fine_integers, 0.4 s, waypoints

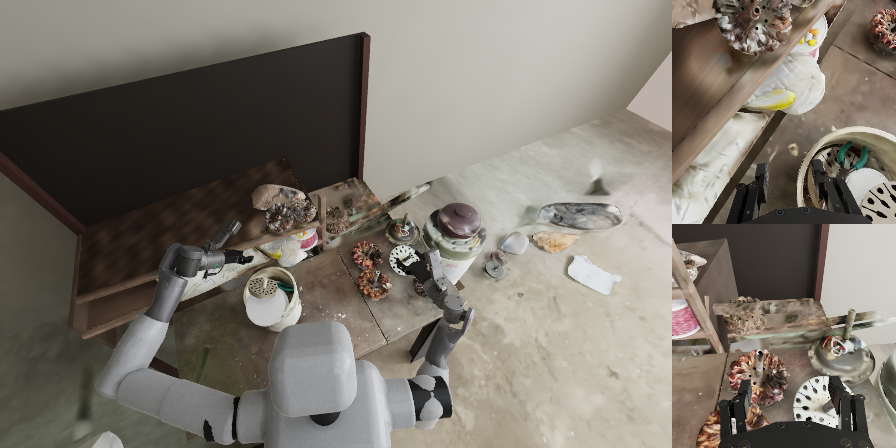R 471 -321 261, 93 28 -25, 29 -96 1, 72. L 513 268 299, 53 -37 -76, -54 -84 4, 42. Camera -96 -37 1216, 62 -3 -79, -8 -100 -3
47135,-32137,26119,-23255,-3563,-18020,7240,51333,26752,29906,26515,-7553,9532,4205

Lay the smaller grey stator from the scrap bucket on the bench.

47135,-32137,26119,-23255,-3563,-18020,7240,42574,21525,34432,25822,-11241,4967,3417
